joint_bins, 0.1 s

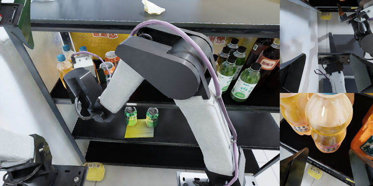R joints 64 122 60 44 38 11, 315 191 355, 88 41 -25, 42 -91 0, 77. L joints 18 70 100 -93 8 16, 190 278 608, 46 0 -89, 1 -100 0, 87. Camera -139 -32 790, 71 4 -71, 6 -100 0

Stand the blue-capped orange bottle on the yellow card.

127 130 131 127 127 127 225 128 128 128 128 128 128 255
